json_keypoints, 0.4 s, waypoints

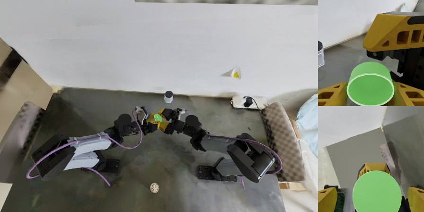R 227 8 175, 39 91 -12, -32 0 -95, 72. L 221 26 172, 49 -85 -19, -81 -52 26, 44. Camera -112 -8 930, 48 3 -88, 7 -100 0
{"right": {"points": [180.9, -101.5, 190.3, 241.8, 7.9, 219.2, 212.7, 8.3, 131.7]}, "left": {"points": [163.1, 128.5, 195.5, 195.4, 9.5, 180.9, 247.3, 42.9, 164.0]}}

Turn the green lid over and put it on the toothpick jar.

{"right": {"points": [180.9, -101.5, 190.4, 241.1, 8.0, 217.3, 213.4, 8.3, 133.7]}, "left": {"points": [162.9, 128.7, 194.9, 198.6, 11.8, 179.3, 243.8, 40.9, 164.5]}}
